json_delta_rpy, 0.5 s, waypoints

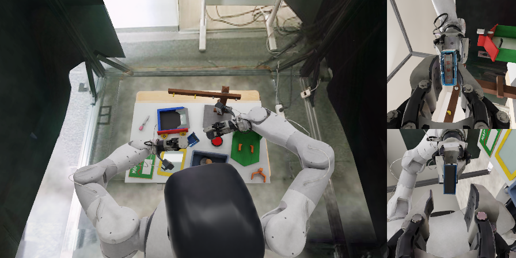R 425 -35 258, -17 95 -25, 0 -26 -97, 42. L 378 53 236, 0 -97 26, 0 -26 -97, 19. Camera 29 17 1239, 39 1 -92, 0 -100 -1

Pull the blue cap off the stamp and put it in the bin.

{"right": {"position": {"x": -18.4, "y": 41.1, "z": -8.1}, "rotation": {"roll": 0.0, "pitch": 0.1, "yaw": 0.4}}, "left": {"position": {"x": 0.0, "y": 0.1, "z": 0.0}, "grip": 0.00}}
